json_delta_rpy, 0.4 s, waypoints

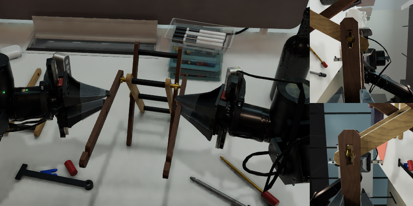R 440 -59 178, 27 96 1, 0 1 -100, 18. L 438 82 181, 24 -97 -4, 1 -4 100, 18. Camera -28 -56 625, 72 7 -69, 10 -100 0

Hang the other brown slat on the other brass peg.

{"right": {"position": {"x": -1.7, "y": -12.0, "z": -0.6}, "rotation": {"roll": 0.1, "pitch": 0.1, "yaw": 0.4}, "grip": 0.00}, "left": {"position": {"x": 1.8, "y": 0.5, "z": -0.8}, "rotation": {"roll": -0.1, "pitch": 0.0, "yaw": 0.1}, "grip": 0.00}}
